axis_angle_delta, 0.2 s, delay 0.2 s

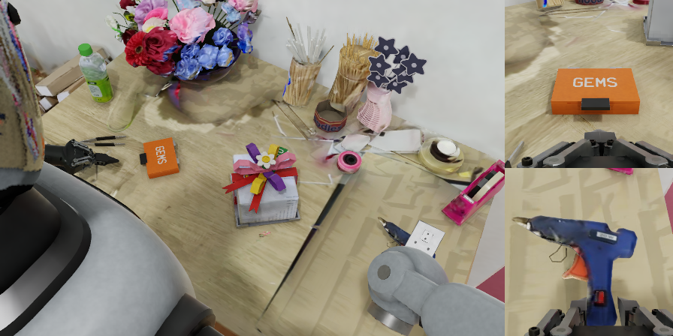R 388 -332 101, 50 -11 -86, -9 -99 8, 29. L 324 400 41, 65 -60 -47, -68 -74 0, 0. Camera -14 -225 848, 50 31 -81, 52 -85 0

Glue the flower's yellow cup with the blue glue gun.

right position: -1.5 -3.0 -3.6; rotation: 0.47 0.01 -0.88 8.4; gripper: 0.9
left position: 0.0 0.0 0.0; rotation: -0.27 0.73 -0.63 0.1
